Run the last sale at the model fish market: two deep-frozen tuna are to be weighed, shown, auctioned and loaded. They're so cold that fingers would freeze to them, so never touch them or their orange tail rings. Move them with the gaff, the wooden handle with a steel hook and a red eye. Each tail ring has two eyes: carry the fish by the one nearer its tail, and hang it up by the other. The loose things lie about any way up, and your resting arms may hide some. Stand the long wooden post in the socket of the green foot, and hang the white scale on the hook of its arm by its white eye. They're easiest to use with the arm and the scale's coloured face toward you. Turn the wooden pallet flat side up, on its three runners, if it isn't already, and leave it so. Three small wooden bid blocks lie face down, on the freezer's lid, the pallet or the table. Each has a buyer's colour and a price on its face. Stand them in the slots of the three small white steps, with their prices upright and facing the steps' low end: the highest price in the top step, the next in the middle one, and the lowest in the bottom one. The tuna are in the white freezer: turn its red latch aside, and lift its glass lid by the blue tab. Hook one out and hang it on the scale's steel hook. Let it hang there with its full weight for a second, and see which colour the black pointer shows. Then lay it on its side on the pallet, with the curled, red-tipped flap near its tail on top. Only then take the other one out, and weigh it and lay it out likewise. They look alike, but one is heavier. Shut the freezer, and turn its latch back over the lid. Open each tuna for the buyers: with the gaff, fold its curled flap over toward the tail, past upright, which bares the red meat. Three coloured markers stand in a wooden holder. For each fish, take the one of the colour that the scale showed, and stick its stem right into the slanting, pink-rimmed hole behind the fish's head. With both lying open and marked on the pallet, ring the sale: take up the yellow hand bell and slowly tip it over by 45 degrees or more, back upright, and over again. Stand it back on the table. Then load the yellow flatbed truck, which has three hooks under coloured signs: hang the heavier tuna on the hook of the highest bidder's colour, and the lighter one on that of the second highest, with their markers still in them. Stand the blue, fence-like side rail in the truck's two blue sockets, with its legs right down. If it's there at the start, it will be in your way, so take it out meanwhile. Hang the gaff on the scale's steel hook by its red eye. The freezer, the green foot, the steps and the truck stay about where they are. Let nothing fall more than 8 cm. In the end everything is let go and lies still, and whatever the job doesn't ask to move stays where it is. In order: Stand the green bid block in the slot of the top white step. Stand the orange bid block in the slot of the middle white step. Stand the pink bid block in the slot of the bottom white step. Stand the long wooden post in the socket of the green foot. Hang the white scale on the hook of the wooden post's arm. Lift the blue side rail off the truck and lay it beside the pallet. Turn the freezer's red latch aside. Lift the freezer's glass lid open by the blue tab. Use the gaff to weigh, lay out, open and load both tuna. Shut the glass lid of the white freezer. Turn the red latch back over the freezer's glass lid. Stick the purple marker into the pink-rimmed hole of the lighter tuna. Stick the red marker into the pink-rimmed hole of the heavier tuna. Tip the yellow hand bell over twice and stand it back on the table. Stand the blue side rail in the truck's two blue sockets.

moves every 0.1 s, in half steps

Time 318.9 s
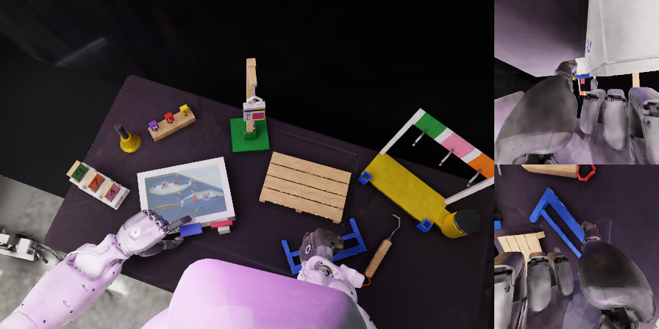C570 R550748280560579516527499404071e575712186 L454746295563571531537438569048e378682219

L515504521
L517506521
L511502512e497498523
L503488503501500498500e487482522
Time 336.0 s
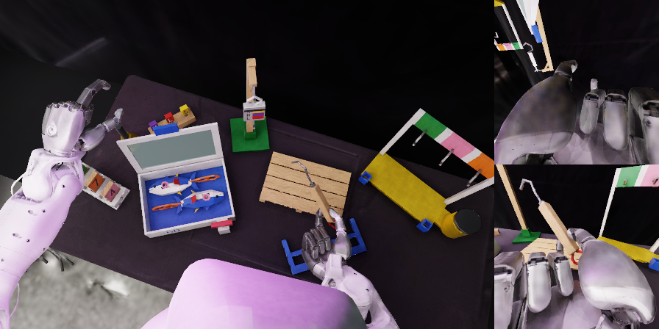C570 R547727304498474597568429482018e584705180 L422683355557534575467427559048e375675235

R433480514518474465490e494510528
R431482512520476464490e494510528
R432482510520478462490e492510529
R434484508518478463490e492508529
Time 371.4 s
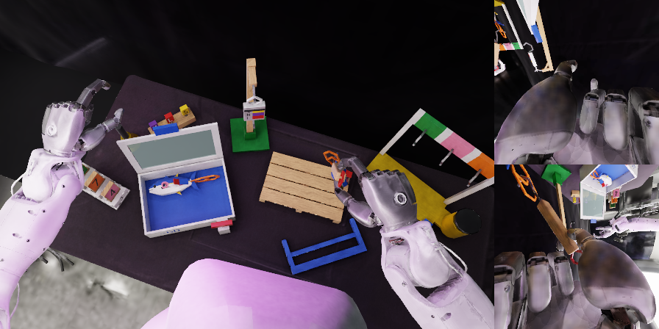C570 R542683312448562558471552419017e611668200 L422683355557534575467427559049e375675235

R483508506
R481510509
R481510509498500500490
R483510506
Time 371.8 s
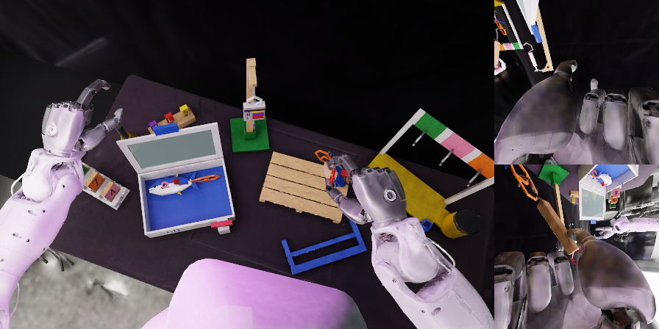C570 R538685313448563558471551419017e610670204 L422683355557534575467427559049e375675235

R485512506
R483512506498500500490
R483512506
R485512506498500500490
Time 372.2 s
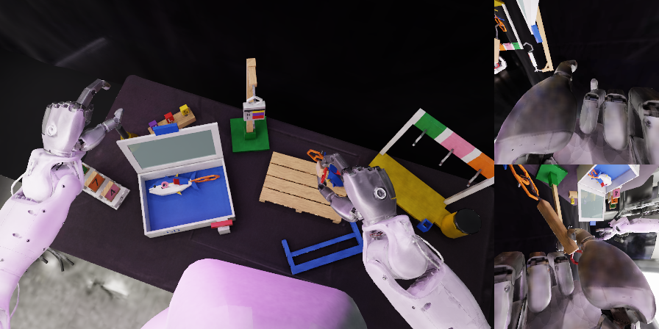C570 R535687315447563557471550418017e609673207 L422683355557534575467427559049e375675235

R485512506
R485514506498500500490
R485514506
R485514506498500499490
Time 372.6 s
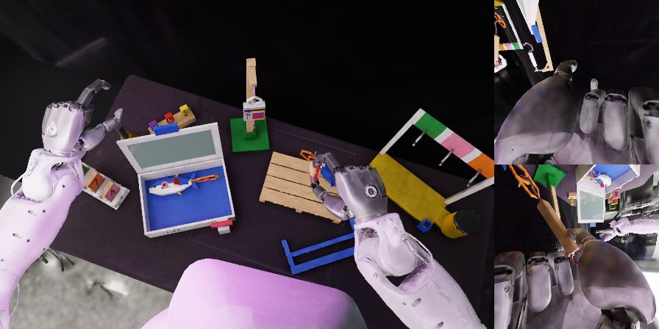C570 R532690316447563557471549418017e607674209 L422683355557534575467427559049e375675235

R487514505
R487516505
R487516505498500500490
R487514505
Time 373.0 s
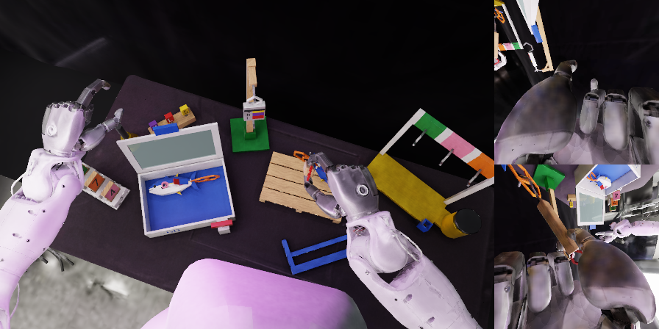C570 R529693317447564556471548417017e606677212 L422683355557534575467427559049e375675235

R489516505
R489516505498500500490
R489516505
R489516505
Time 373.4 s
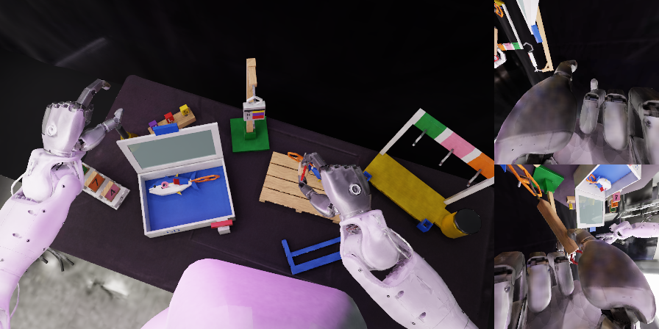C570 R526697318447565555471547417017e604679214 L422683355557534575467427559049e375675235

R491516504498500500490
R491518504
R491518504
R493516504498500500490
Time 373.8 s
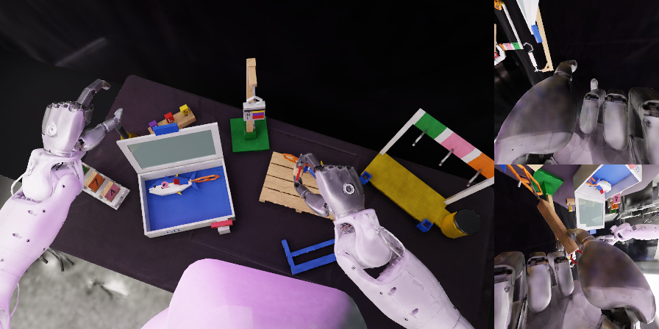C570 R524700319447565555471547416017e603680215 L422683355557534575467427559049e375675235

R493518504
R493518504e490518500
R493518504498500500490e490518500
R492518502
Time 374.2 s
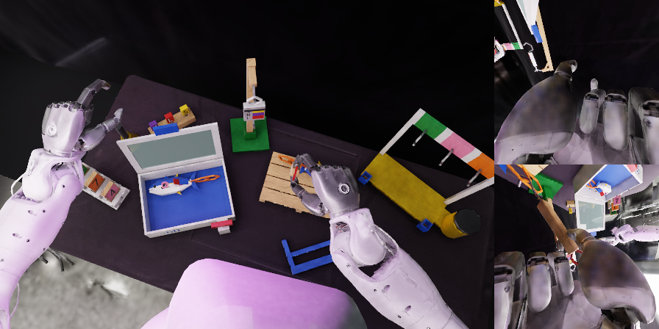C570 R523704320447565554470545416017e601683216 L422683355557534575467427559049e375675235

R496510501
R498510500
R497514503498500500490
R497512503
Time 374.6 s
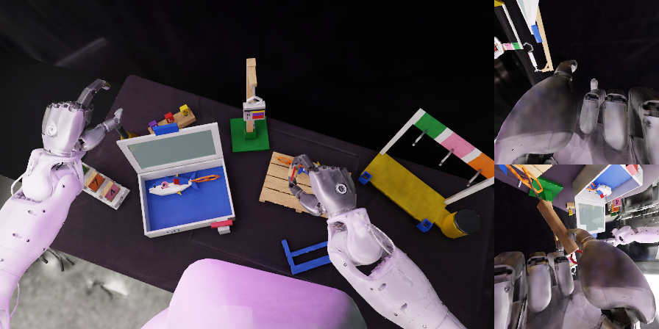C570 R522707320447566553470545416017e600684217 L422683355557534575467427559049e375675235

R498510500
R498512500
R498512500
R498510500
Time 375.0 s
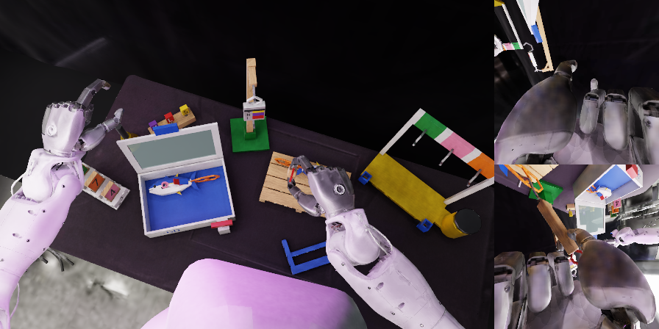C570 R522709321447566553470544415017e600685217 L422683355557534575467427559049e375675235

R498508500
R498504500
R498506500
R500508500e493512496
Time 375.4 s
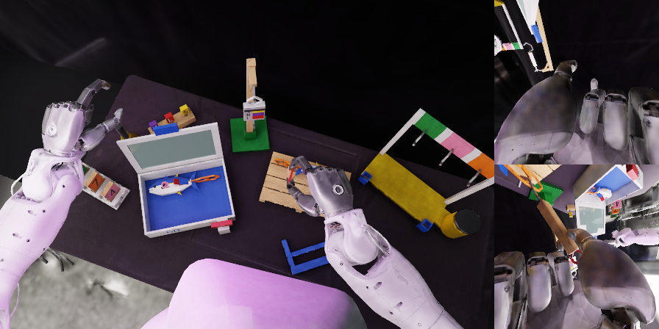C570 R521710321447566553470544415017e599686217 L422683355557534575467427559049e375675235

R500506500e495512495
R498508500
R498508500498500500490
R500506500
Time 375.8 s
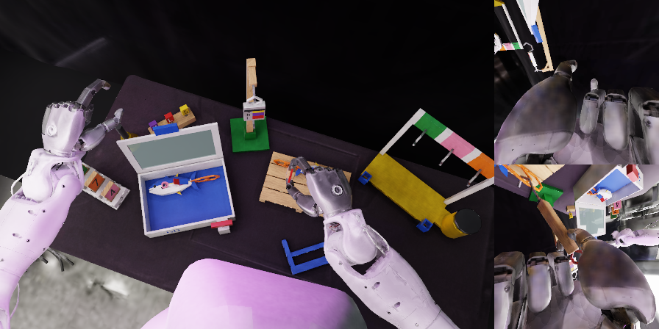C570 R521711321447566553470544415017e598687217 L422683355557534575467427559049e375675235

R500506500
R500508500
R500508500
R500508500
